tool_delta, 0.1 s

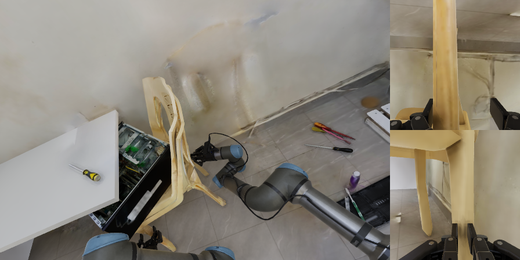R -427 1053 751, -97 11 20, 19 -8 98, 17. L -683 1081 349, -39 23 89, -92 1 -40, 76. Camera 1349, -27 71 65, 94 35 0

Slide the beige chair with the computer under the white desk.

R503498504500500500499 L498503502500500500501
